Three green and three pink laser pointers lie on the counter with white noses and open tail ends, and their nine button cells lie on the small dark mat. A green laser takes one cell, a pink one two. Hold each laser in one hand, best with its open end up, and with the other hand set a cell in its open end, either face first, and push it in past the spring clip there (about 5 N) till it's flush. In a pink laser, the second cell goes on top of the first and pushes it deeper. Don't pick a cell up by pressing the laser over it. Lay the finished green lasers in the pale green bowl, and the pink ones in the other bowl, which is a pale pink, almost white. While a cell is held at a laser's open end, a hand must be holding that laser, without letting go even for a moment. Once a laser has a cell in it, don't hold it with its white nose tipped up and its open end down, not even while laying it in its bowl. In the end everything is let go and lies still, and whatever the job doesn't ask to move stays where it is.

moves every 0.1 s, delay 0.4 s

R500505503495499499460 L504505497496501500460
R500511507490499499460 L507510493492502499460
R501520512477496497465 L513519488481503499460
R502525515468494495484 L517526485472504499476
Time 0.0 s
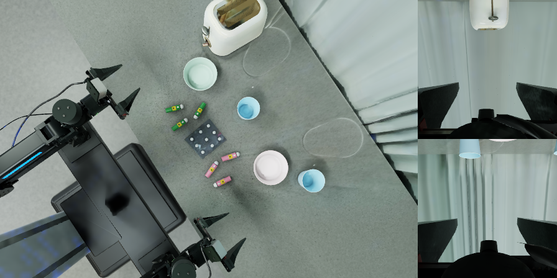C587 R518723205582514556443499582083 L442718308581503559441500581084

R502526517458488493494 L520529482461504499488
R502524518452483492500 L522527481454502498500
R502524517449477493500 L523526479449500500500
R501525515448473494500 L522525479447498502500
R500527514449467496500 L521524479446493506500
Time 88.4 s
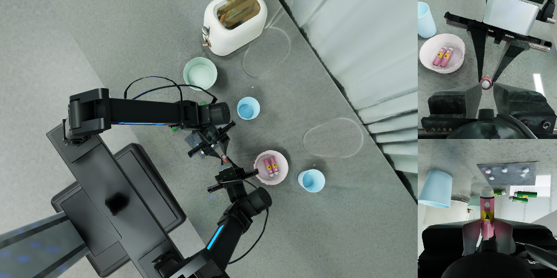C587 R511755251474549583408514463017 L511747254542570443420499440016

hold
hold
hold
hold
hold
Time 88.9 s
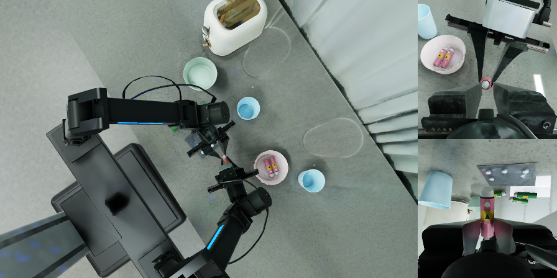C587 R511755251474550583408514463017 L511746254543570443420500440016

L501501499500500500490
L501502498500500500490
L502504497
L502505497
L502506497
L502506497
L503513495
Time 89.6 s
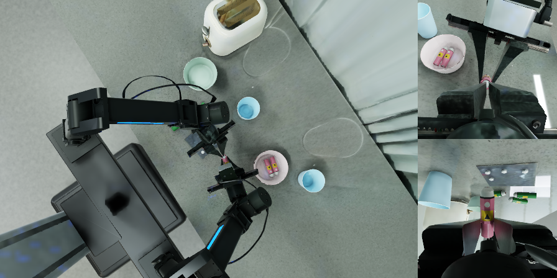C587 R511756251474550583408513463017 L511746255543570443420500440003

L504520493
R499498501 L504525491
R497495503503498501490 L503527490
R496492505505498501490 L501521493
R494488507507496502490 L498516495502500503500
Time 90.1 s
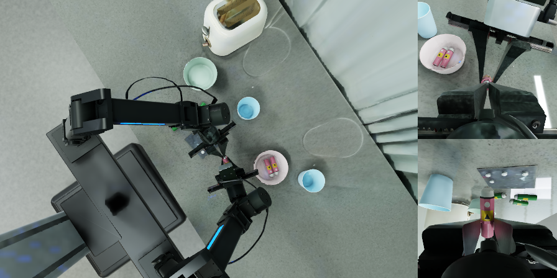C587 R511757251476552582408513464017 L512749253543569442420500440003

R493486508508495502490 L496514497503500503500
R493485508508495501490 L496513497503500503500
R493485508508495501490 L496513497503500503500
R493486508508495502490 L496513497503500503500
R493486508508495502490 L496513497503500503500
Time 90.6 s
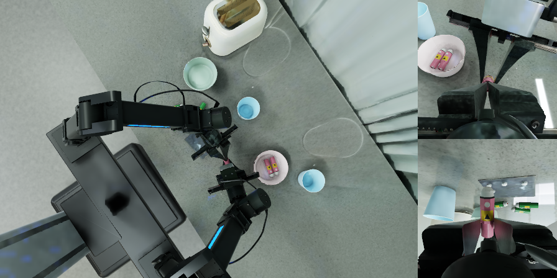C587 R513760249479556580406511467017 L514752252545567441420500440002

R493486508508495502490 L496513497503500503500
R492486508508494502490 L493495504503500503500
R492486508508494502490 L490477511503500503500
R495489506506496501490 L489473513502500503505
L491477511502501502505
R504511494494503499490 L488492518504501503500
R506513494493504499490 L485502527507501504500
R506512494494504498490 L487526536512500507500
R505508496496503498490 L490543539515501509500
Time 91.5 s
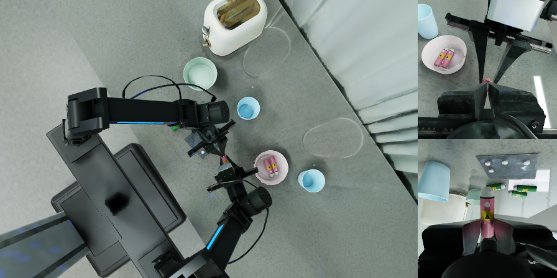C587 R509752253470544585409514461017 L510744255542570442420499440003

R503504498497502499490 L493555537514501509500
R502502499 L494556534513501508500
L496547527509501504500
L497539523506501501500
L498527516503501499500
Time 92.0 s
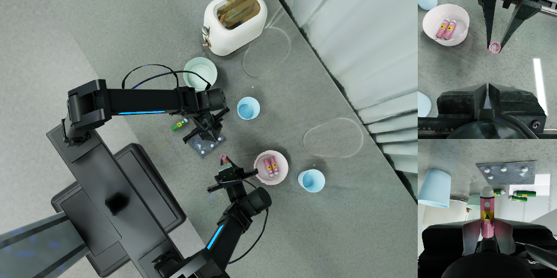C587 R511755251473549583408513463017 L505756270533582454420498440003

L496521510
L498511505
L499506502
L500503501
L500503501
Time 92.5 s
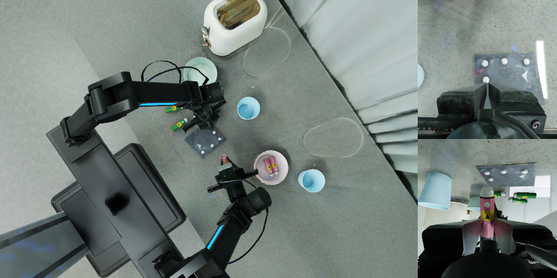C587 R511756251474550583408513463017 L503773279530586460420499440003

L499503500
L499503500
L500502501
hold
hold
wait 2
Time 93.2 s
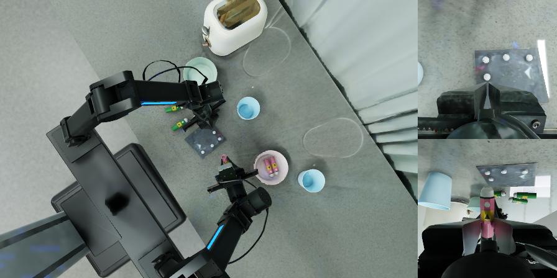C587 R511756251474550583408513463017 L503774279530586460420500440003

L503500497504500503523
L505501493508500506523
L506503490516500511513
L504506491521499516500
L500508497523498517500
L495509501522498517500
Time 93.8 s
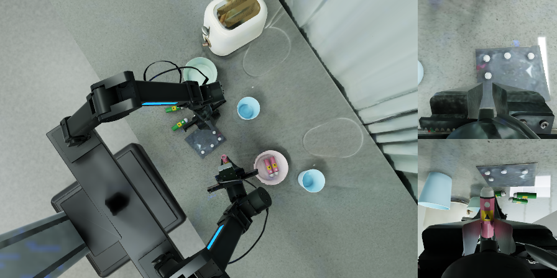C587 R511756251474550583408513463017 L504774279528589465419501441024

L493509504518498514500
L493509504514498512500
L495510504508498507500
L496510503504499503500
L498506502
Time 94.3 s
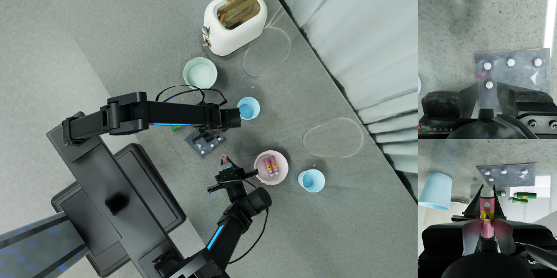C587 R511756251474550583408513463017 L507777275506600495418503442026

L499503501
L498502501
L497502501
L498501500
hold
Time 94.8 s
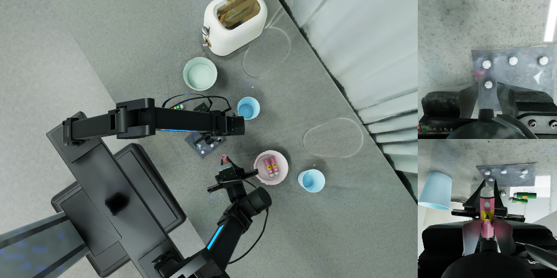C587 R511756251474550583408513463017 L506781275502600502419502442026

hold
hold
L500500500500500501474
L500500500500500501474
L500500500500500500487
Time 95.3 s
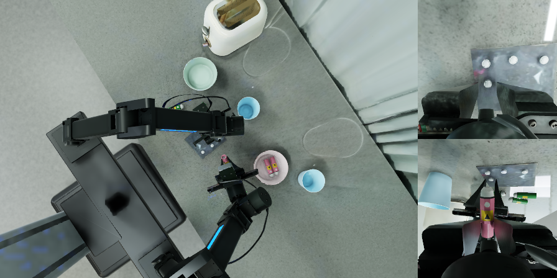C587 R511756251474550583408513463017 L506781276501600502419502442026

L500499500500500500491
L500499500500500500491
L500500500500500500491
L500500500
hold
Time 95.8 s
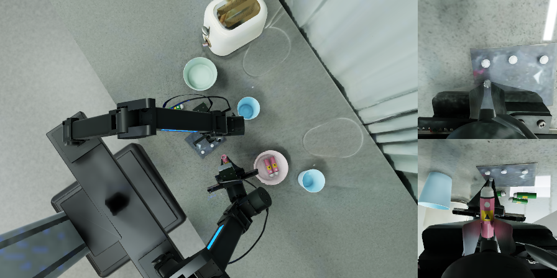C587 R511756251474550583408513463017 L505781276500600502419502442010

L500491500
L500484499
L501468495494500496490
L502457491489500491491
L501448482482500487490
L501445478478500485490
L504449473477501485490
L506455472478501485490
L508468472482501488491
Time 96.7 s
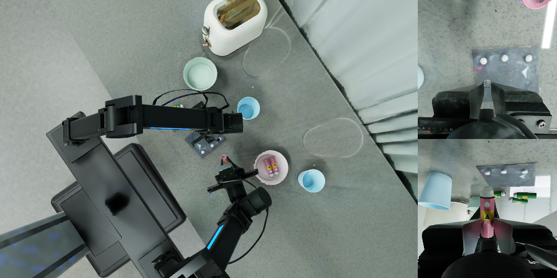C587 R511756251474550583408513463017 L505766273509599491420502441010

L511475473486500490491
L512487478492500494491
L511493481496500497490
L508496490
L505497496
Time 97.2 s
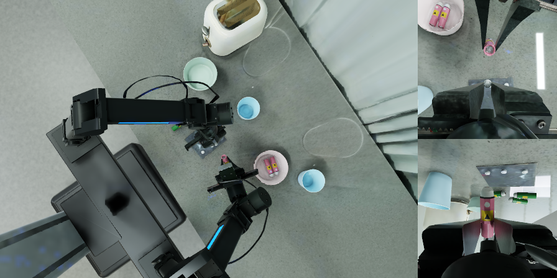C587 R511756251474550583408513463017 L507747263528589464420501440010

L503498499
L503498500
L503498500
L503498499
L503498499
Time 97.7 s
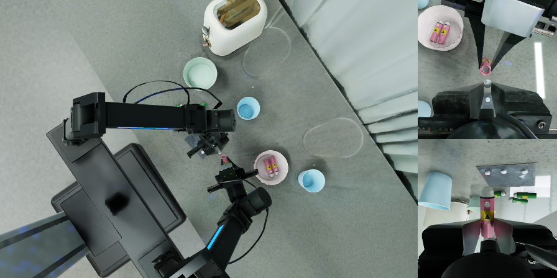C587 R511756251474550583408513463017 L508746258529588462420500440010

L502499499
hold
hold
hold
hold
L503501495
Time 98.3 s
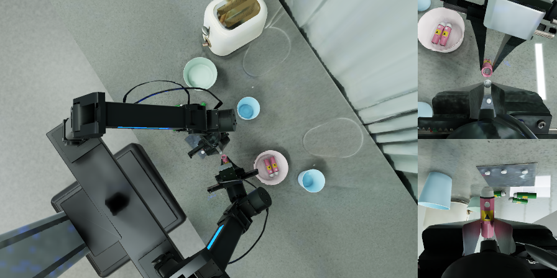C587 R511756251474550583408513463017 L509746257530587461420501440010

L506502489
L505504491
L502506495
L500507500
L499508501
L500506500
L501503499
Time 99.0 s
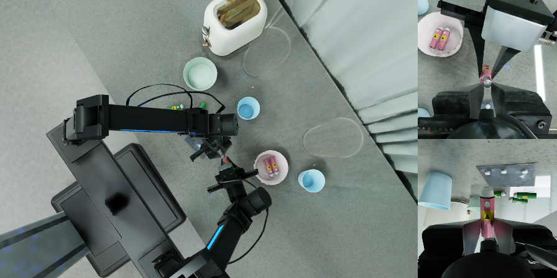C587 R511756251474550583408513463017 L511747254530587460420500441010

L501502498
L501501497
L502501497
R499499501 L502501496
R498499501 L501502496
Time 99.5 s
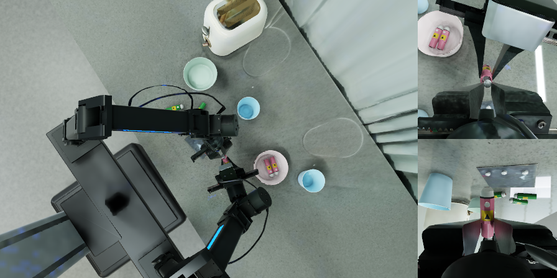C587 R511756251474550582408513463017 L511748254530587460420500440010

L500501498
hold
hold
hold
hold
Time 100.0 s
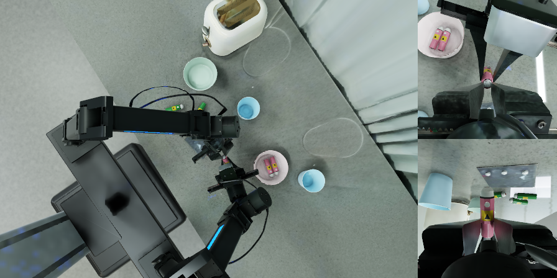C587 R511756251474550582408513463017 L512748254530587461420500440010

hold
hold
hold
hold
hold
hold
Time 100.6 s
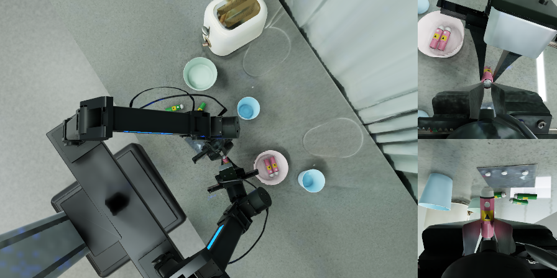C587 R511756251475551582408513464017 L512748254530587461420501440010

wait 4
L498497502499501500514
L497495504499501500506
L496493504496500498500
R502499499 L496492502493500496500
R503501499 L498493502489500492500
R504503498 L499494502486500490500
R504503498 L500495502486501490500
R504503498 L500494501487500491500
R504503499 L500495501493500494500
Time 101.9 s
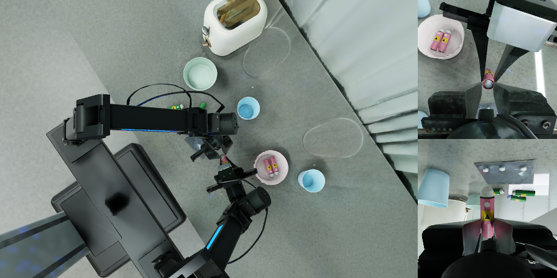C587 R510755252472549583408513462017 L511747254534583455420500440016

R503503499 L500495501497500497500
R502503498 L499496503
R501503498 L499497503
R500502499 L499497504
R499502499 L499497504
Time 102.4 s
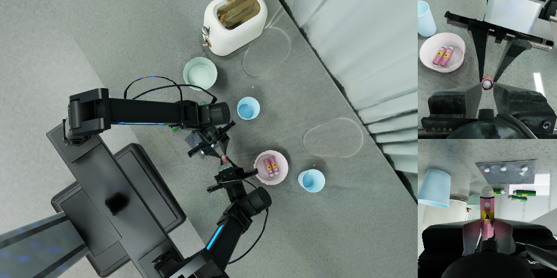C587 R511755252473549583408513463017 L511747254542571443420500440016

L499498502
L499499502
L499500502
hold
hold
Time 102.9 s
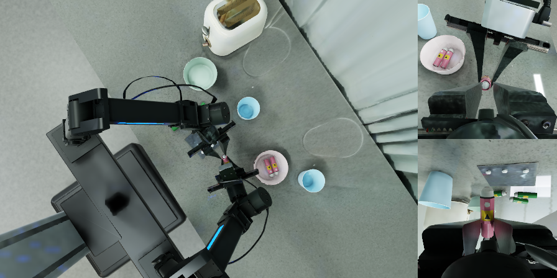C587 R511755251474550583408513463017 L511746254542570443420500441016

hold
hold
L501501499500500500490
L502502498500500500490
L502504498
L503505497
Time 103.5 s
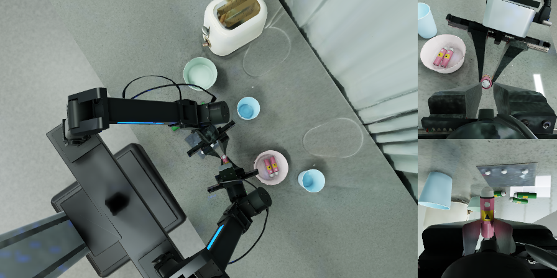C587 R511756251474550583408513463017 L511746255542570443420500440016

L503506497
L502506497
L503513495
L504520493
R499497501 L504525491
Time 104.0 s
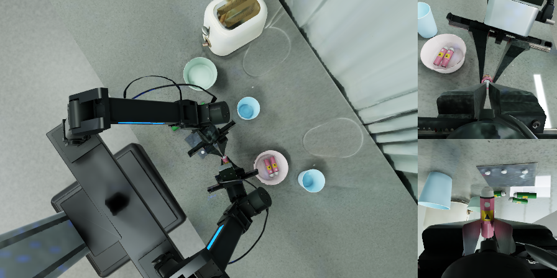C587 R511756251474550583408513463017 L511747254543570443420500440003

R497493503504498501490 L503526490
R496490505506497501490 L501520493
R493487508507496502490 L498516495502500503500
R492485509508495502490 L497514496502500503500
R492485509508495502490 L497514496502500503500
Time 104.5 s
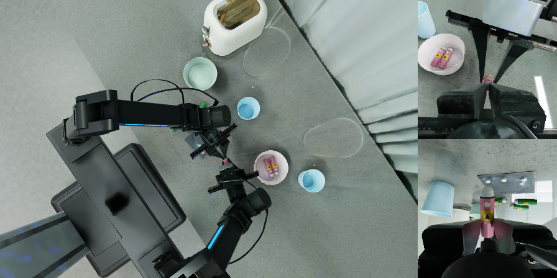C587 R513759249478555580407512466017 L514752252544568441420500440003

R491485509508495502490 L496514496503500503500
R491485509508494502490 L496513496503500503500
R491485509508494502490 L496514497503500503500
R491485509508494502490 L496514497503500503500
R491485509508494502490 L493495504503500503500
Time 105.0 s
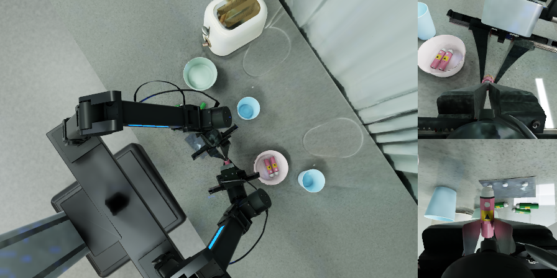C587 R513760249479556580406512467017 L514752252545567441420501440003

R491485509508494502490 L490476511503500503500
R494487508507496501490 L489472513502500503500
R500498501 L492476511
R504509495495503500490 L491488515504501503500
R505511494494504500490 L489495522508501505500
R506509495495504499490 L488506534520509505500
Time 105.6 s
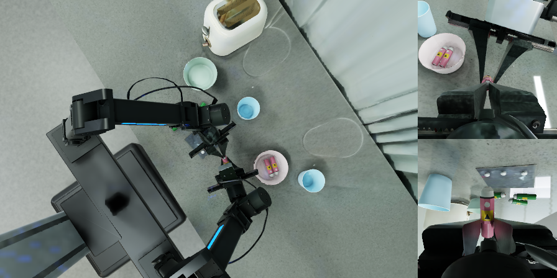C587 R510753252472546584409515461017 L511746255543570443420499439003

R504506497497503499490 L488512541530517505500
R510504495495501499490 L488520547535528504500
R517502493493500498490 L488525549537536504500
R531502489485500495490 L488528550535542505500
R540503485477500494490 L489527549532545506500
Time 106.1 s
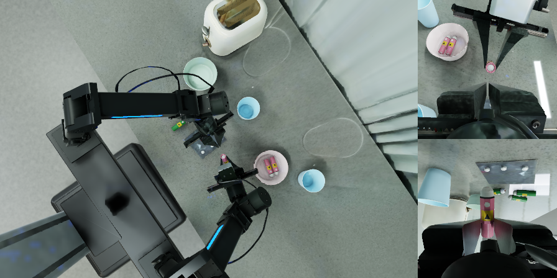C587 R510755251474549583408513463017 L508743266534582455415506448003

R547504484468501492490 L489528545527546508500
R547506483463501492490 L489527543523545509500
R544507484463501492490 L488526535515538507500
R539508485464501493490 L489524530509531504500
R530512486466501494490 L492519522505519502500
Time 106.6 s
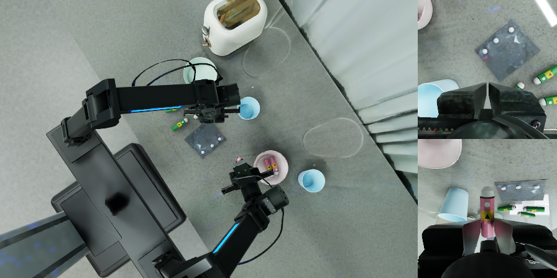C587 R528755248481571568408511462017 L504755285510599487401512512003

R524515487468502494490 L494516516503510500500
R512525489476502496490 L497510508502504500500
R504531491484501497490 L500505505
R499536495492501499490 L502502503
R498536500497500499490 L501501502
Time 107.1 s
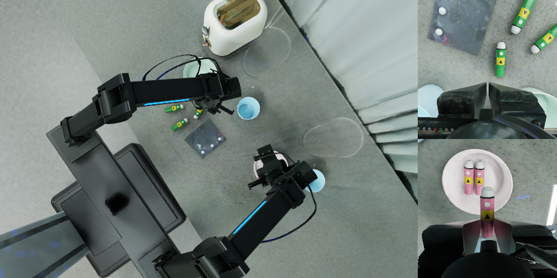C587 R548758244494598521409503460017 L498765296502600497414503551003

R497532502 L501501502
R498527503 L501502502
R499519503 L501501502
R499515502
R498508501
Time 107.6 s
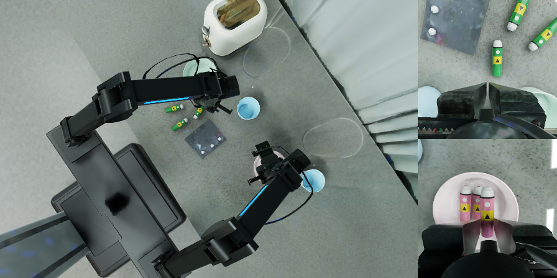C587 R548774242496600508408499460017 L498765297502600498415503552003

R498504500
R498502499
R499502499
R499502499
R499501499
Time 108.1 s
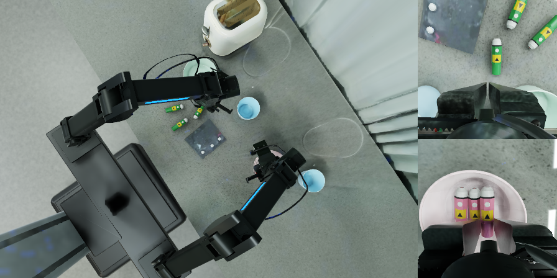C587 R548779243497600508408500460017 L498766298502600499415502552003

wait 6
R500500500500500500514 L500500500500500500531
R500500500500500500506 L500500500500500500531
L500500500500500500519
hold
hold
hold
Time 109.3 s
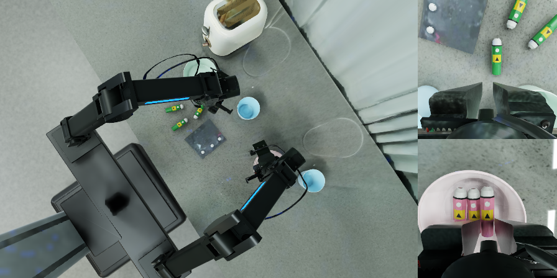C587 R548780243497600507408500460026 L498766298502600499415502552031

hold
R500492500
R499483499
R495468499
R491457500
R486463501500513502500
R482473502500525504500
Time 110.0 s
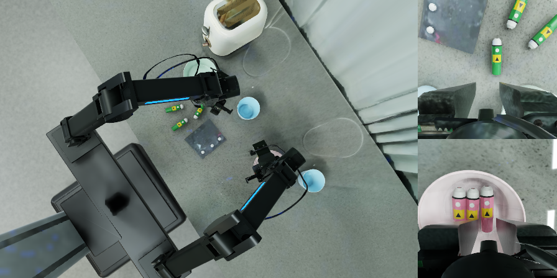C587 R548778242496600507408500460023 L498766298502600499415502552033

R479482502502543510500
R476484504504555513500
R475487505504562517500
R475490507503564518500
R474494508502564520500
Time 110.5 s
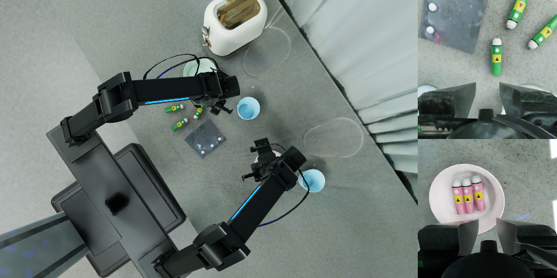C587 R542763244495599509401497486023 L498766298502600499415502552033

R474496509501564522500
R473500510499563524500
R473503510498562525500
R471507510496559526500
R471509510495557526500
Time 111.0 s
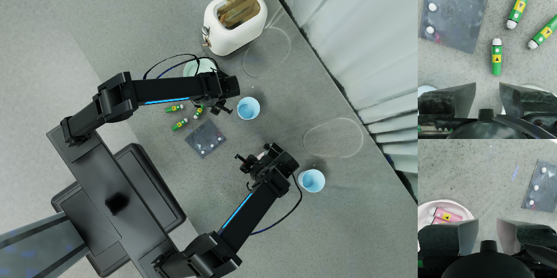C587 R529759247483596523438471573023 L498766298502600499415502552033

R469513511494554527500
R467516511493552528500
R466519511493545525500
R467521510493538522500
R472520510495528515500
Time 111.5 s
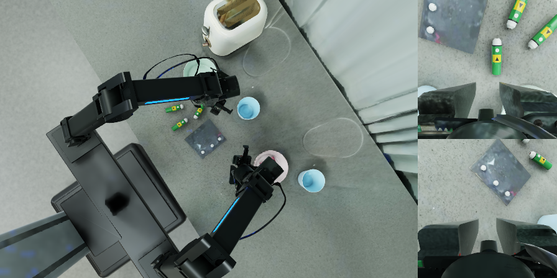C587 R515763251471588537532473591023 L498766298502600499415502552033

R476519508496520510500
R483515506498511505500
R488511504499506502500
R495505502
R499502500
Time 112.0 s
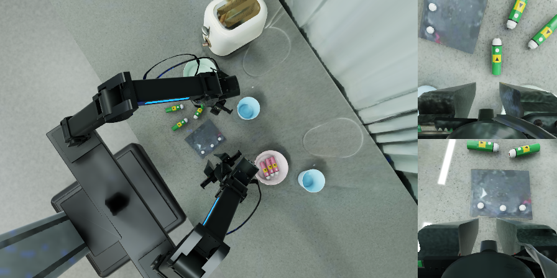C587 R500773254466583545579499561023 L498766298502600499415502552033

R502502498
R501502498
R501501498
R502501498
hold
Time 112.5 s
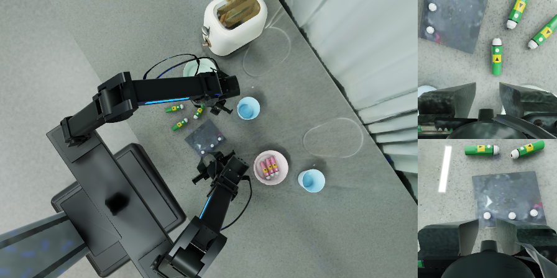C587 R496776256466582546582501558023 L498766298502600499415502552033

hold
hold
hold
R497500504496499496500 L495510499
R495501507492499494500 L490519499
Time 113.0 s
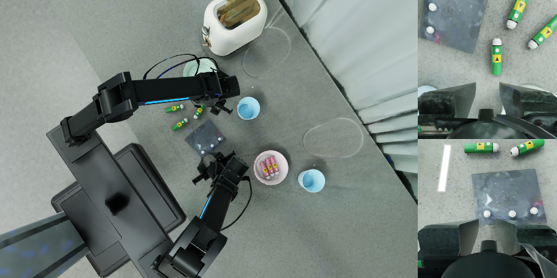C587 R497776255467582546582501557023 L498766298502600499415502552033

R493502509483500488500 L487531499
R494505508475501483500 L490536501
R496508502472501481500 L496531502
R499509495473502483500 L499525502
R503509491478503486500 L502512501
R502508492482502489500 L500505501
